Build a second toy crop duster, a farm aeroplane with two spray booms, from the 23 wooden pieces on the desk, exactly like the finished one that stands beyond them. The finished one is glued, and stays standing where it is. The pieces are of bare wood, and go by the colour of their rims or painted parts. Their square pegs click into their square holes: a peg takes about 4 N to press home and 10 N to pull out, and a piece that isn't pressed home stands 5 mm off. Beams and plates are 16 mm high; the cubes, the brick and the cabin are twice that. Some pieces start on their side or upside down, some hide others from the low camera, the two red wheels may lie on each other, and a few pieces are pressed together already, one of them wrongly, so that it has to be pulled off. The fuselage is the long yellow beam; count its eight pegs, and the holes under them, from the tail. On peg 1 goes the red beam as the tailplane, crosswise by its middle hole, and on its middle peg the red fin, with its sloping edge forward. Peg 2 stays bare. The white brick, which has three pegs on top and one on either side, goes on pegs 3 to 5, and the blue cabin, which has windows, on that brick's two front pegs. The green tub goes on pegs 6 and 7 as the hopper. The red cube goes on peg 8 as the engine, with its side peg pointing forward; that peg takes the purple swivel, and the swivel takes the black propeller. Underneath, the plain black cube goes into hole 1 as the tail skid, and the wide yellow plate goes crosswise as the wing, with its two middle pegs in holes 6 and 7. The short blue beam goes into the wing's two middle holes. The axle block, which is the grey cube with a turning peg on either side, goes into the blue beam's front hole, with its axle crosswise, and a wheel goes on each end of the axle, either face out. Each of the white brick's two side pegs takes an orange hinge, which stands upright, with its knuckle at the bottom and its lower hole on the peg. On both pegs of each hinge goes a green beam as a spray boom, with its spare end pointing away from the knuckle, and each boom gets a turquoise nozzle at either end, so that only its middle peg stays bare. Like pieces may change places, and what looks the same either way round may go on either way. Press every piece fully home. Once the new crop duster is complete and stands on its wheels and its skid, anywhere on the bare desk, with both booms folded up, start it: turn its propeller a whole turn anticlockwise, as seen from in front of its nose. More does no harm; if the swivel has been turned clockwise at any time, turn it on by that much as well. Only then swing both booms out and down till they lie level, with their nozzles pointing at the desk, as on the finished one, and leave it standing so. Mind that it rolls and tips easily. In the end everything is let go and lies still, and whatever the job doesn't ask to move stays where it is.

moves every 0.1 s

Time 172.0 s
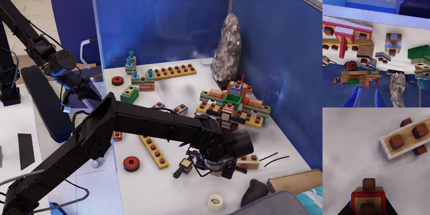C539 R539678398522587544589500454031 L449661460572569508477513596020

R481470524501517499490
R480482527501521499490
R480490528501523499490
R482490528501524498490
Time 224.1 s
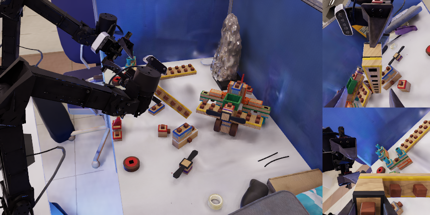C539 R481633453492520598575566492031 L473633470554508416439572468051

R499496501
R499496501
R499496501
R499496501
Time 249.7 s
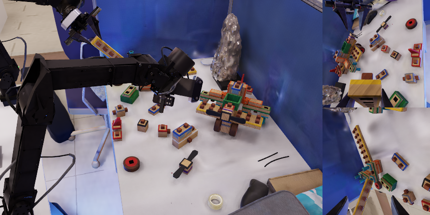C539 R506637446514559579478580444050 L448621484566545440429563469031

R498490504504498498500
R498491504503498498500
R499492503503498498500
R499492503503498498500
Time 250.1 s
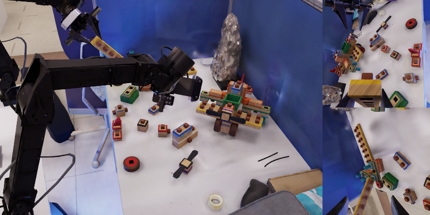C539 R505636447513558580479581445050 L448621484566545440429563469031

R499493502502499498500
R500496501
hold
hold
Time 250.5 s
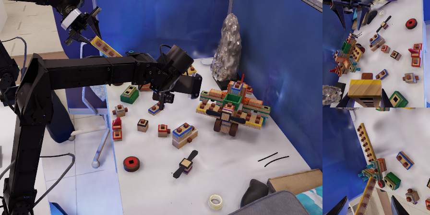C539 R505634447513557581480582446050 L448621484566545440429563469031

L510504490497499494490
L521507480495499488490
L525506478495499486490
L528502479494498485490
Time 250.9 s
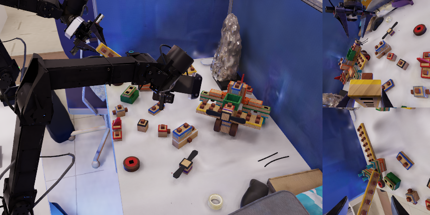C539 R505634447513557581480582446050 L454624478571534438437569466031

L529503477494498484490
L526504478494498485490
L527503479494498484490
L529502478493497483490
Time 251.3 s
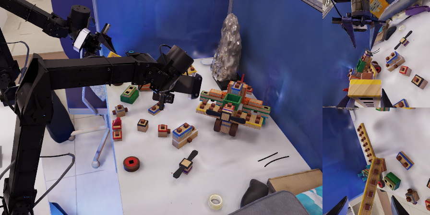C539 R505634447513557581480582446050 L464628468575517437449576460031

L525502480494498484490
L524500480494498484490
L525499480494497483490
L523501480494497485490
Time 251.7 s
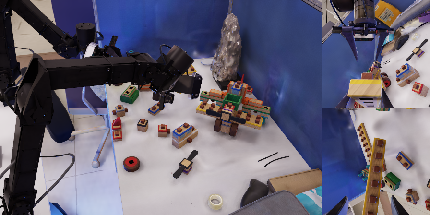C539 R505634447513557581480582446050 L473632460577500437463581454031

L514496489495498489490
L512493492496498490490
L512494492496498490490
L512499490497498492490
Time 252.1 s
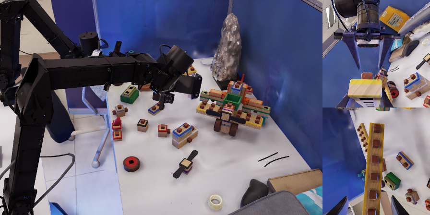C539 R505634447513557581480582446050 L477632455577489437471582451031

L509498493497498493490
L508496495497498493490
L506496496497498494490
L506498496498498495490
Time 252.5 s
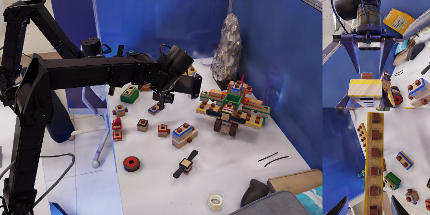C539 R505634447513557581480582446050 L480633453577483438477583449031

L506498496498498495490
L506498496498498495490
L504497498498499496490
L502496500498499497490
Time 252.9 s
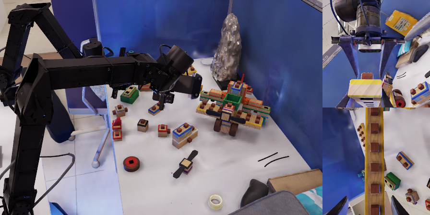C539 R505634447513557581480582446050 L482633451576480439480583448031

L501496501
L500497501
L500498501
L500498501
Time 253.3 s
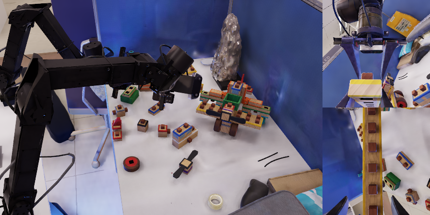C539 R505634447513557581480582446050 L482632451576478439481583447031

hold
hold
hold
hold
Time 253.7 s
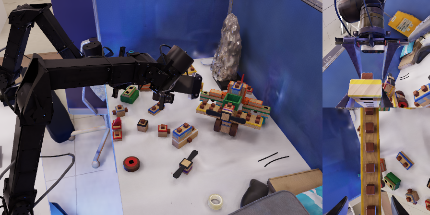C539 R505634447513557581480582446050 L482632451576477440482582446031

hold
R501505509
R502510516500499499500
R502511517
R503507514
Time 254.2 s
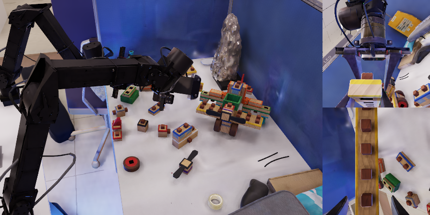C539 R505639452512557581481582445050 L482632451576478440482582446031

R504503511
R504503510501501499500
R503503509
R503502508
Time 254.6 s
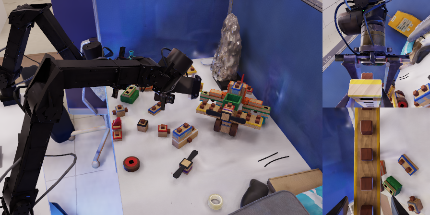C539 R506641455512557582482582446050 L482632451576478440482582446031

R503501507
R503501507
R503502507
R502501505
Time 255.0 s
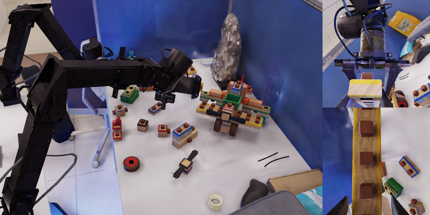C539 R506642458512557582482582446050 L482632451576478440482582446031

R502499502501501499496
R502497501
R501498500
R501498500
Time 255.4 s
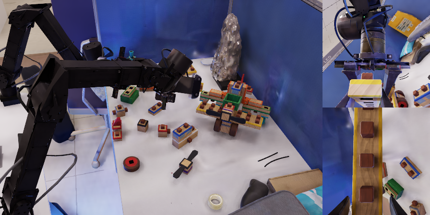C539 R507643458513556582483583446047 L482632451576478440482582446031

R501497500
R501497500
R500497500500501500460
R500497500500500500460
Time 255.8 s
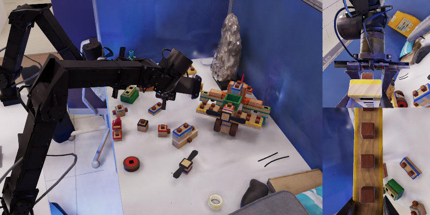C539 R507643458513556582482583447033 L482632451576478439481582446031

R500498500500500500467
R500499500500500500470
R499499500500500500470
R500499499500500500470
R500500499
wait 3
L500500500500500501515
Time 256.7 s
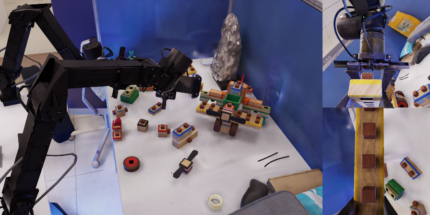C539 R507642458513556582482583446031 L482632451576477439482582446032

L500500500500500501515
L500501500500500501513
L500500500
hold
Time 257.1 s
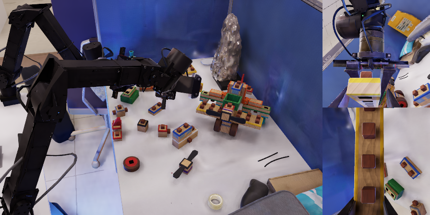C539 R507642458513556582482582446031 L482633451577478440481582446045

hold
hold
L493501505
L486504510
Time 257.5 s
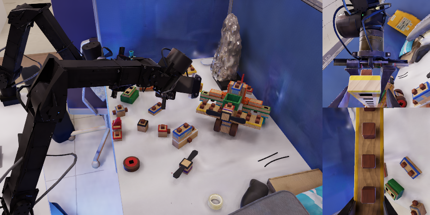C539 R507642458513556582482582446031 L481633452577479440481582446045

L483504513
L484502510
L487501508
L489501506
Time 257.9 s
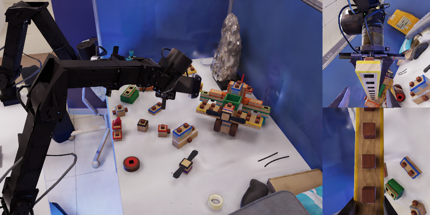C539 R507642458513556582482582446031 L476634456577479440481582446045

L491501505
L492501504
L492501503
L492502504
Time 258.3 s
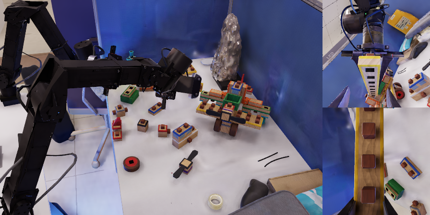C539 R507642458513556582482583446031 L473635459577478440481582446045

L492501504
L494501502
L497500500
L498500499
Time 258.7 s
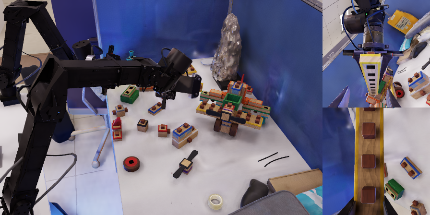C539 R507642458513556582482583446031 L472635460577478440482582446045

hold
hold
hold
hold
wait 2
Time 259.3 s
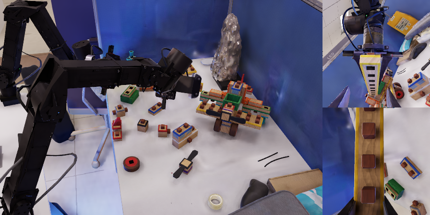C539 R507642458513556582482583446031 L471635459576478440481582446045

hold
R507496488495498496490
R514493475489496492490
R514495475489497493490
R514502472487496493490
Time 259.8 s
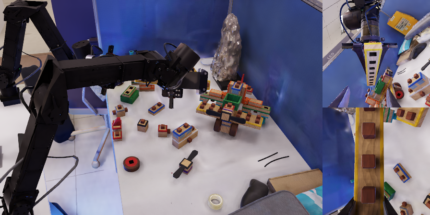C539 R511638451515561577492579439031 L471635459576478440481582446045

R515504470485495492490
R512503475488496493490
R514503471487496493490
R515504469485495492490
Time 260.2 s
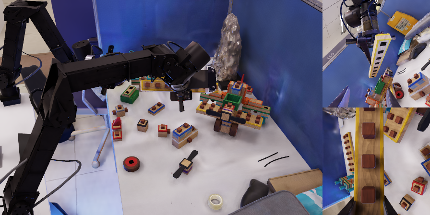C539 R517637442518570569504570428031 L471635459576478440481582446045

R510505475487496494490
R512506472487497493490
R515505469485495492490
R512505475488496494490
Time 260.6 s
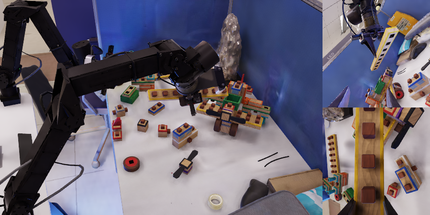C539 R523637432522577560515558420031 L471635459576478440481582446045

R513508471487496493490
R514510469485495492490
R511508475488496494490
R513510471487497493490
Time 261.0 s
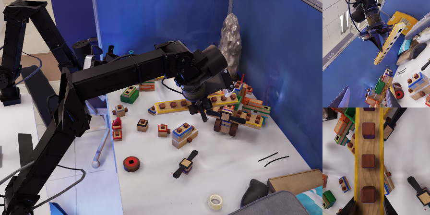C539 R528638423527582550525544414031 L471635459576478440481582446045

R515511469486496492490
R513510474488496493490
R513516473488496494490
R514521472487496493490
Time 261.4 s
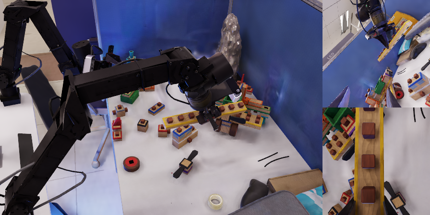C539 R532643413532586540534529410031 L471635459576478440481582446045

R514521474488496493490
R514521476489497492490
R513524479491497492490
R513529479491497492490
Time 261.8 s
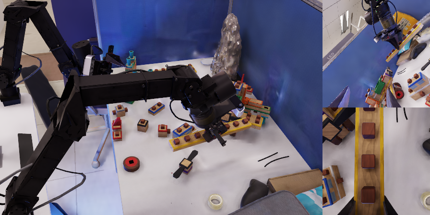C539 R536654405536588531540516410031 L471635459576478440481582446045

R510517486494498494490
R509517488495499495490
R508524489495499495490
R507535487494499496490
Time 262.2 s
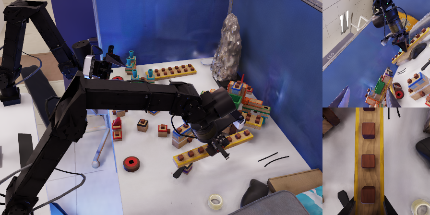C539 R539663401540587528543509410031 L471635459576478440481582446045

R506522489495500497490
R508522490496500496490
R507528491496500497490
R506533490495500498490
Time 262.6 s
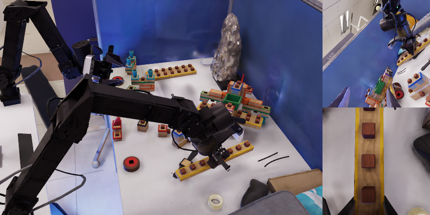C539 R540673398543587525545503411031 L471635459576478440481582446045

R505524492496500498490
R504519494498500498490
R503517496
R502517496
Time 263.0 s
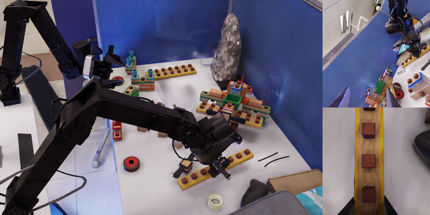C539 R542679397545586524546501411031 L471635459576478440481582446045

R500515497
R500512498
R500511498
R500509498
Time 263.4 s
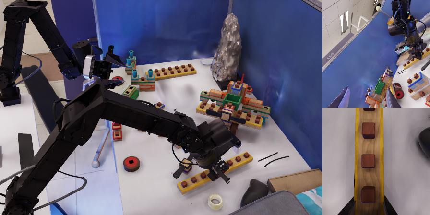C539 R542683397545586524546501411031 L471635459576478440481582446045

R500509497
R500510497
R499512497
R499509498
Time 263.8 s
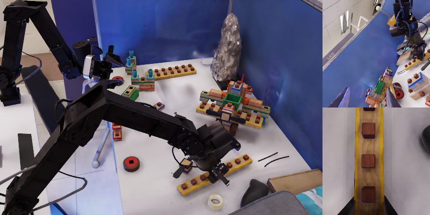C539 R542685397545586524546501411031 L471635459576478440481582446045

R499506498
R500503498
R499503498
R499503498
R499504498
R499503498
